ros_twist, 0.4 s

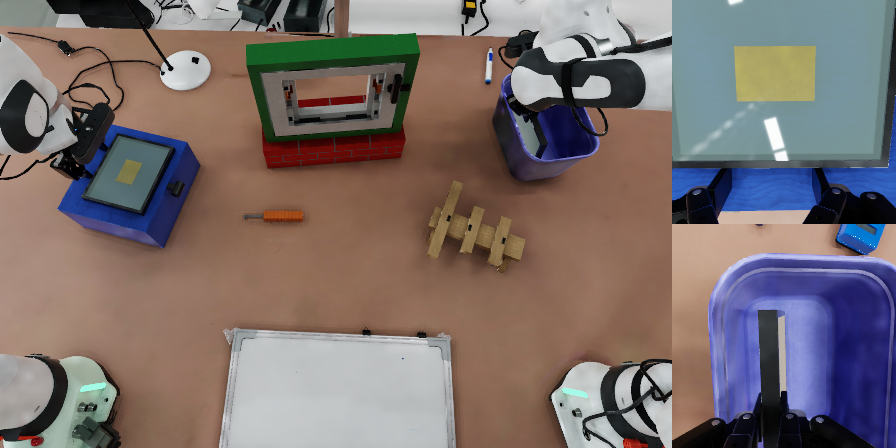R 607 -446 130, 5 -20 -98, 17 -96 20, 15. L 472 536 112, 0 1 -100, -97 25 0, 70. Camera 0 2 927, 38 0 -93, 1 -100 1

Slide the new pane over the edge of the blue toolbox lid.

right_twist: {linear: {x: 0.000, y: 0.000, z: 0.000}, angular: {x: 0.00, y: 0.00, z: 0.00}}
right_gripper: {position: 0.000}
left_twist: {linear: {x: -0.012, y: -0.033, z: 0.003}, angular: {x: -0.01, y: 0.00, z: 0.00}}
left_gripper: {position: 0.070}
